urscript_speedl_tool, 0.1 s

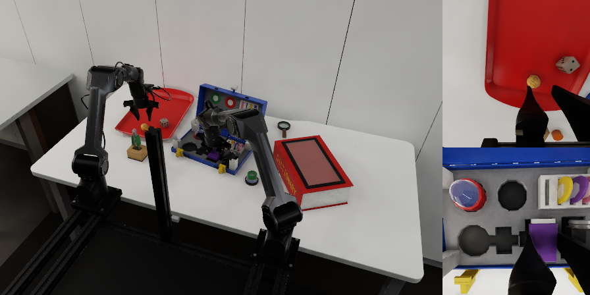R -12 956 1139, 15 95 27, 87 0 -49, 42. L -321 919 1317, 1 99 11, 100 0 -7, 42. Camera 991, 0 63 77, 100 -1 0

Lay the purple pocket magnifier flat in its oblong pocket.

speedl(in_tool([-0.002, 0.004, 0.007, 0.00, 0.00, 0.00]), a=5) # right
rq_move(177) # right
speedl(in_tool([0.000, 0.000, 0.000, 0.00, 0.00, 0.00]), a=5) # left
rq_move(150) # left
